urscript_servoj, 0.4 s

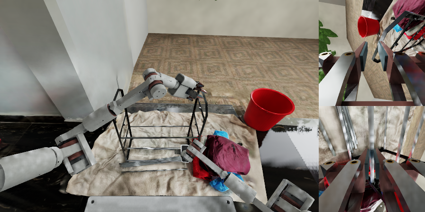R joints 125 -84 -141 -71 2 71 -38, 594 -146 174, 56 -9 -82, 83 -2 56, 8. L joints -133 -103 149 -88 -24 63 80, 648 -193 594, 39 -71 -58, -27 51 -82, 21. Torso joints 106. Base. Camera 113 1 1051, 71 0 -71, 0 -100 0
servoj([2.1893, -1.4651, -2.4684, -1.2415, 0.0285, 1.2400, -0.6672]) # right
rq_move(229) # right
servoj([-2.3171, -1.7901, 2.6084, -1.5288, -0.4246, 1.1014, 1.3920]) # left
rq_move(187) # left
set_torso([0.106])
set_base([0.000, 0.000, 0.0000])

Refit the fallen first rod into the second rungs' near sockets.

rq_move(255) # right
servoj([-2.2851, -1.7656, 2.6131, -1.5616, -0.3904, 1.1334, 1.3324]) # left
rq_move(183) # left
set_base([0.000, 0.000, -0.0004])
